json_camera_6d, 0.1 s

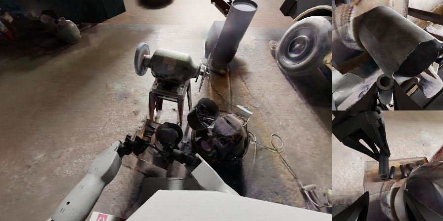R -26 236 810, -77 -12 62, 45 -79 41, 47. L -119 213 846, 57 9 82, 37 -92 -15, 20. Base. Camera 1044, -1 -47 -88
{"right": {"position": [-0.026, 0.236, 0.810], "rotation": [-0.445, -0.602, -0.663, 0.454, -0.789, 0.413], "gripper": 0.047}, "left": {"position": [-0.119, 0.213, 0.846], "rotation": [-0.736, -0.389, 0.554, 0.368, -0.917, -0.154], "gripper": 0.020}, "base": [0.000, 0.000, 0.000]}

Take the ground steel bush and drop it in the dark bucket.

{"right": {"position": [-0.026, 0.236, 0.810], "rotation": [-0.445, -0.602, -0.662, 0.454, -0.790, 0.413], "gripper": 0.047}, "left": {"position": [-0.117, 0.211, 0.844], "rotation": [-0.735, -0.391, 0.554, 0.367, -0.916, -0.160], "gripper": 0.000}, "base": [0.000, 0.000, 0.000]}
